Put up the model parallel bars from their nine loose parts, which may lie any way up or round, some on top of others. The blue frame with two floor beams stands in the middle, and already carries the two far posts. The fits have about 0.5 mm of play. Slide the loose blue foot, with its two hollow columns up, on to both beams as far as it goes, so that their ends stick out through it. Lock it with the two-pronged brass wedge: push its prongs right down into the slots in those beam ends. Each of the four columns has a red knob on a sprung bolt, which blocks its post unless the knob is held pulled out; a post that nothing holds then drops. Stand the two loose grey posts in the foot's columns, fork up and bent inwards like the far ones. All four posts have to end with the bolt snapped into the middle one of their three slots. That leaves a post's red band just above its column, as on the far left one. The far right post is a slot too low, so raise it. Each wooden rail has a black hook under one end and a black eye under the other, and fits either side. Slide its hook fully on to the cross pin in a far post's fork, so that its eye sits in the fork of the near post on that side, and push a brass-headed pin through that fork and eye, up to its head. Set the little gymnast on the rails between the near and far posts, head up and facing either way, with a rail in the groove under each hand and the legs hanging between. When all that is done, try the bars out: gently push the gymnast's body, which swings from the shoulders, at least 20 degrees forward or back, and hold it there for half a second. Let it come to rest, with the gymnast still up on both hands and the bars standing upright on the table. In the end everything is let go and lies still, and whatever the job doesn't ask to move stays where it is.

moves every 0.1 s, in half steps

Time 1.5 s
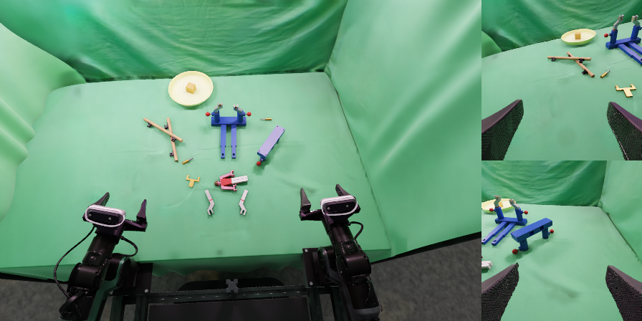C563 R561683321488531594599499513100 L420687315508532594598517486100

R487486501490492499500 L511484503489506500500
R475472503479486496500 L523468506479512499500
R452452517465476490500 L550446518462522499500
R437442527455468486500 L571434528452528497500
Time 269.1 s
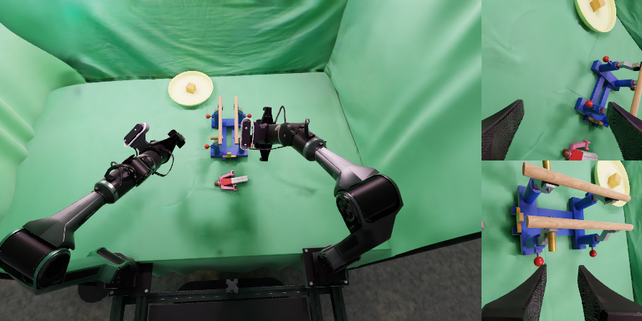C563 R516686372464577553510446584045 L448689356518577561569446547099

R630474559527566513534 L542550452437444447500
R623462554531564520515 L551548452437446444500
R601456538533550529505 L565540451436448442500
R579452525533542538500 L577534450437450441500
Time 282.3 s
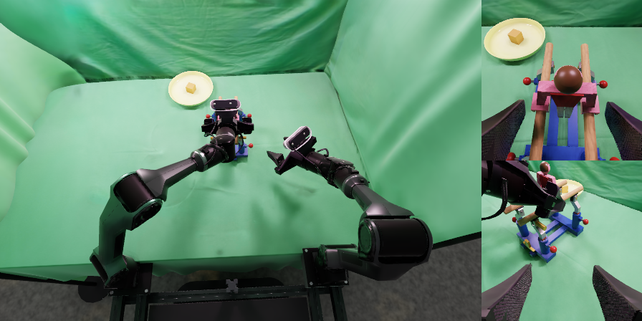C563 R532682357441550563573500568069 L492688385498563578600499504095

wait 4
L501494487
L501484476
L501468456
L504448442
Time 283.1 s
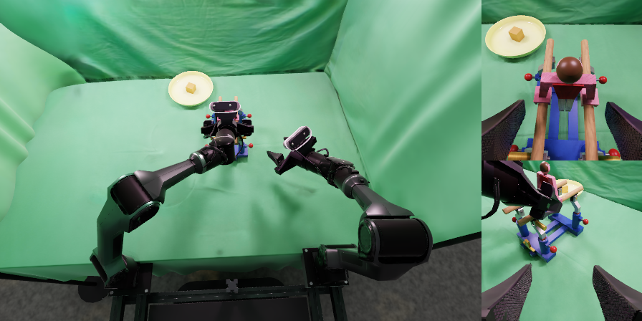C563 R532682357441550563573500568069 L492687382498564577600499503095

L504462453511500500500
L501484470518498501500
L500500486521498501500
L501498493521498501500
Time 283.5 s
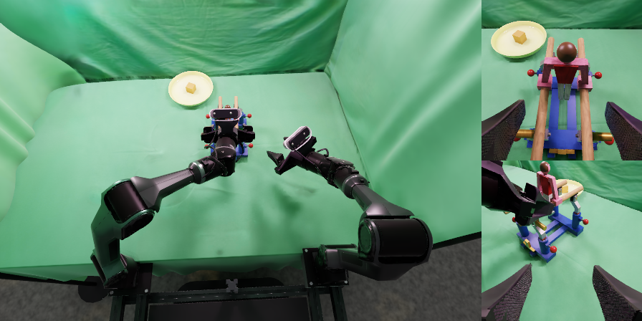C563 R532682357441550563573500568069 L493685377498559581600499503095

L503490497517500500460
L501488499510500499460
L500490500506498500460
L500492500503498500460
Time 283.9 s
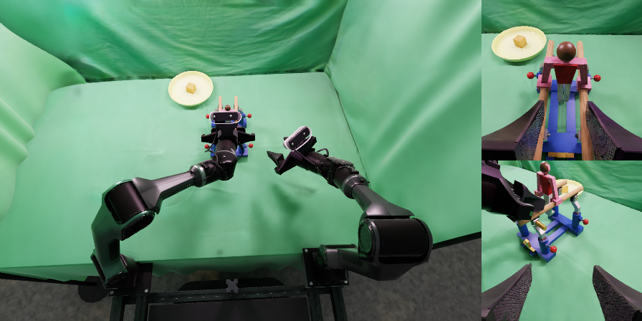C563 R532682357441550563573500568069 L493685377498555584600498503041

L501490499503500500460
L501492499503500500468
L500492500503500500485
L500494500
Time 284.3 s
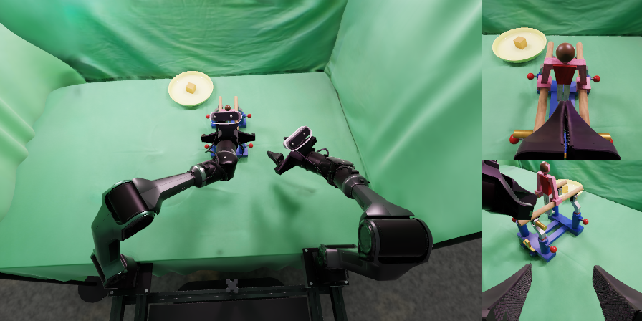C563 R532682357441550563573500568069 L493685377498554584600499503000

L500496500
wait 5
L496506518
L495514531
L495516537
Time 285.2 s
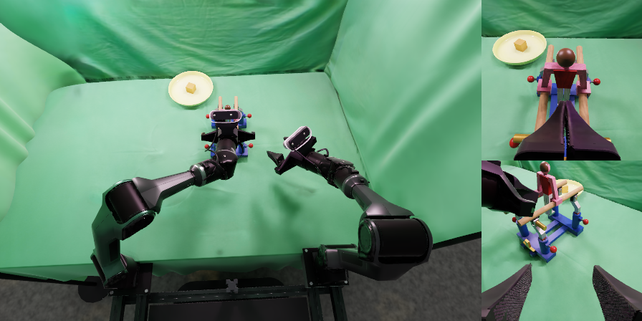C563 R532682357441550563573500568069 L493684378498553585600499503000

L496522535
L499522527
L503518523
L503516523
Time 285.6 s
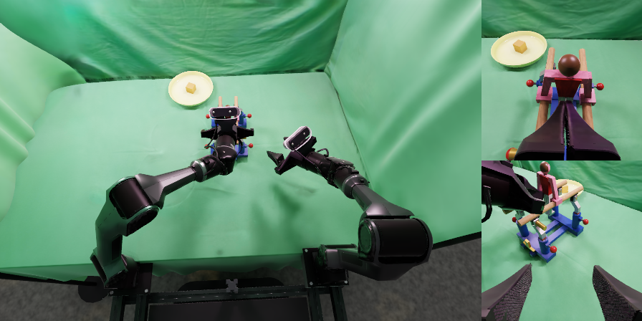C563 R532682357441550563573500568069 L492686382498553585600498504000

L502514524
L500514523
L500514523
L500514523
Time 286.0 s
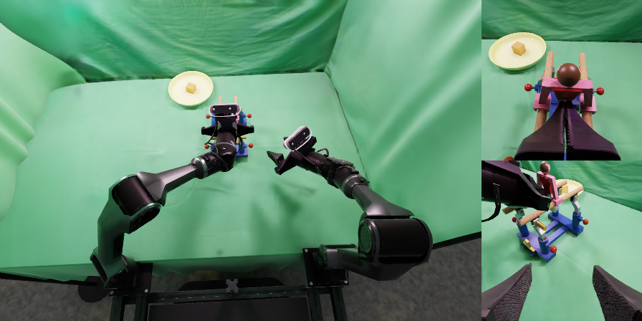C563 R532682357441550563573500568069 L492686385498552585600498504000

L500514523
L500514523
L500514517
L499514510
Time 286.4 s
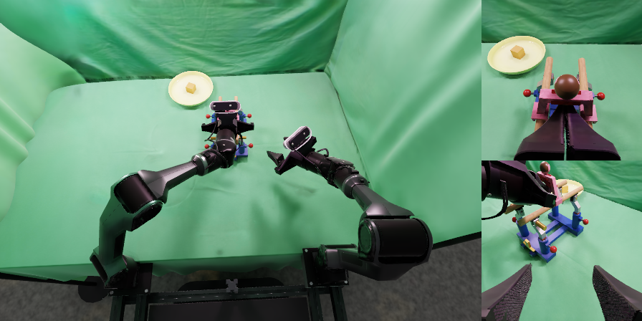C563 R532682357441550563573500568069 L492686387498552586600499503000

L500516506
L500516506
L500516506
L500516506
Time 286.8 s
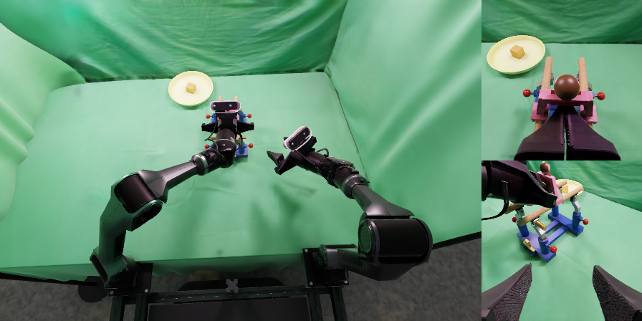C563 R532682357441550563573500568069 L492686388498552585600499503000

L500514503
L500508503
L500504500
hold
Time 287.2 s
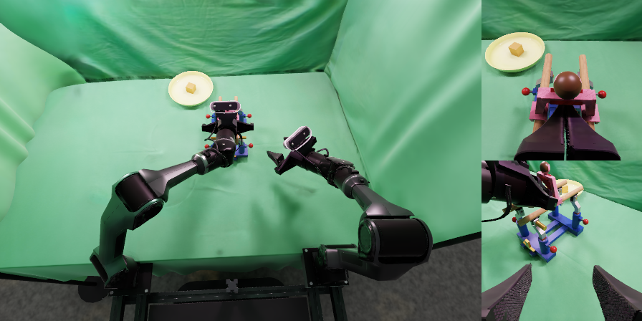C563 R532682357441550563573500568069 L492688388498553585600499503000

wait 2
L500502494
L501504490501498501500
L500504486
L498504484
L498500482
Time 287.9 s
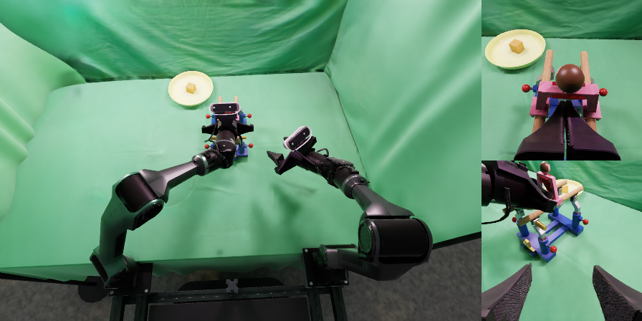C563 R532682357441550563573500568069 L492689387498554584600498504000

L500496483
L500492483
L498486482
L498484482
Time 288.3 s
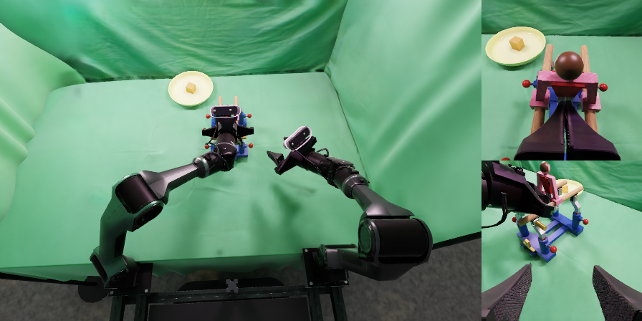C563 R532682357441550563573500568069 L492690385498554584600499504000

L498486484
L498486484
L498486484
L498484484
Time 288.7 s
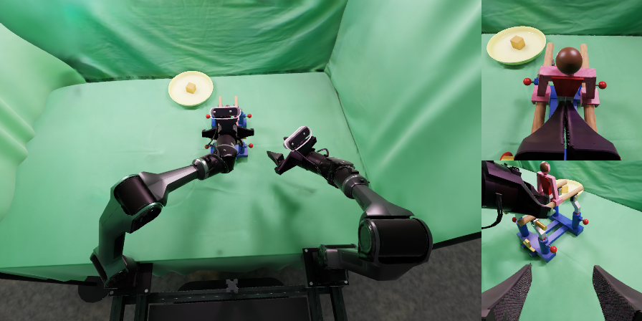C563 R532682357441550563573500568069 L492689383498554584600499504000

L498482482
L498468459
L500456438
L483446449497506503500
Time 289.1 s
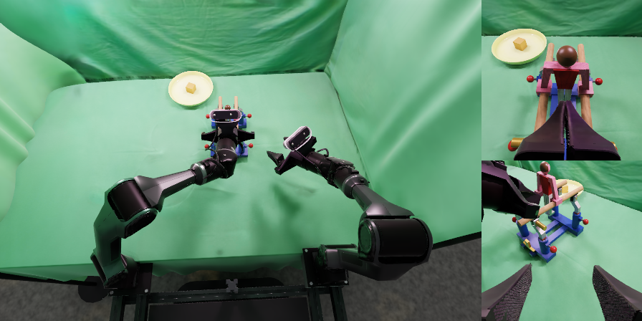C563 R532682357441550563573500568069 L493685378498554584600499503000

L463442472490512504500
L418464478483528509540
L381486472477542509540
L370506450484550504538
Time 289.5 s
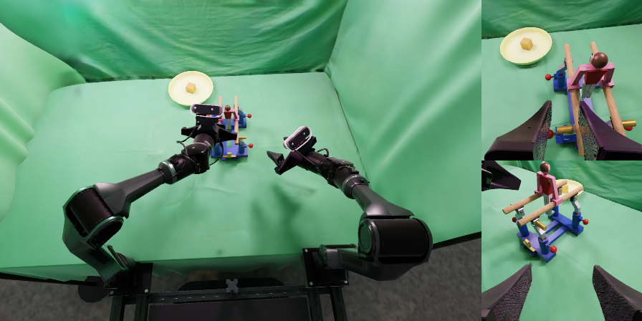C563 R532682357441550563573500568069 L481679374506560579600502491031

L378514430491554497519
L399516412507552490506
L417512404518550487500
L449508430523536486500
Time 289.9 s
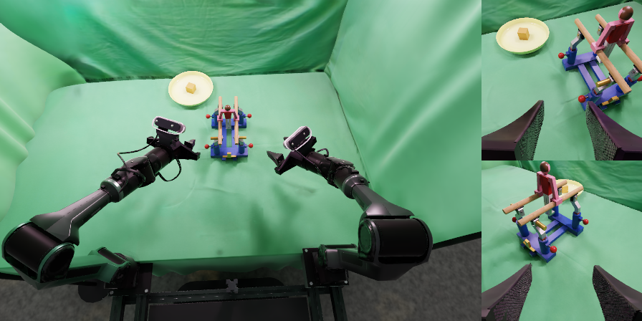C563 R532682357441550563573500568069 L459682361532560573592498462050

L473502459525526491500
L490500490521512493500
L494500506516502496500
L500498506508500497500
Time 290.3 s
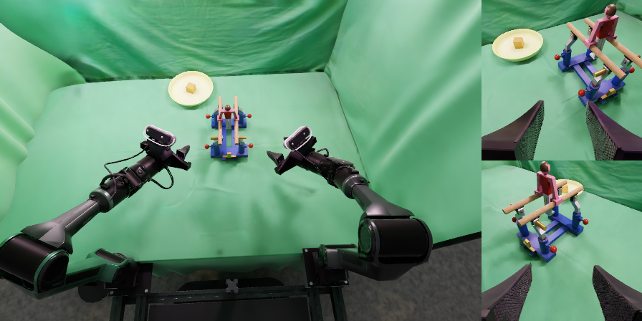C563 R532682357441550563573500568069 L456682358539552576589499455050

L503504503
L501506499
L503508497
L503506497
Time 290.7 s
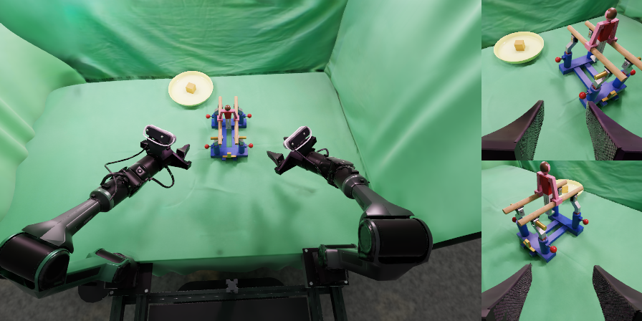C563 R532682357441550563573500568069 L456682359539551577589499455050

L501508496
L501506496
L501504499
hold
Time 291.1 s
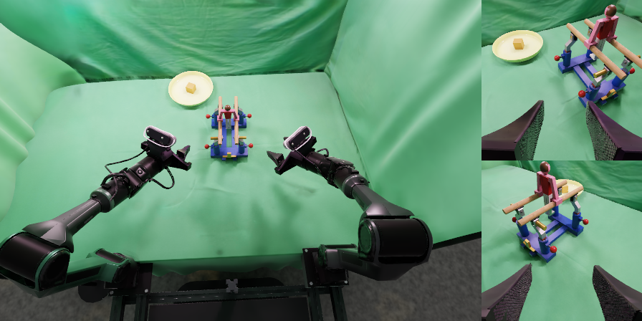C563 R532682357441550563573500568069 L456683358540551576589499454050

hold
hold
hold
hold
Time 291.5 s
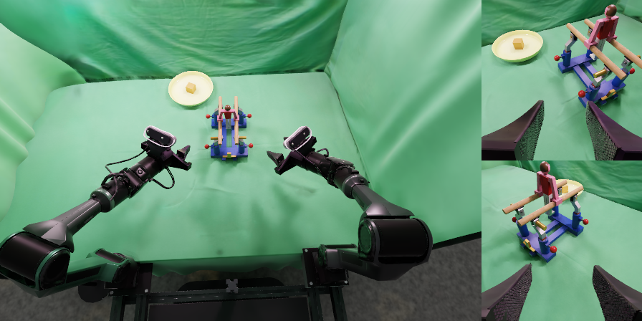C563 R532682357441550563573500568069 L457683358540551576589499454050

hold
hold
hold
hold
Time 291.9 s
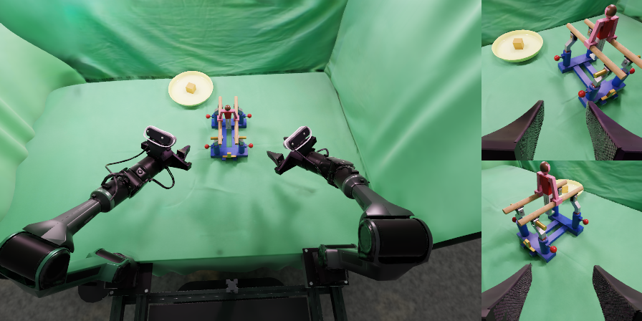C563 R532682357441550563573500568069 L457683358540551576589499454050

hold
hold
hold
hold
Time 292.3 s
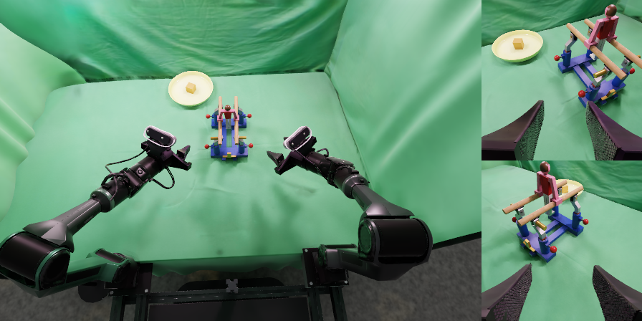C563 R532682357441550563573500568069 L457683358540551576589499454050

done
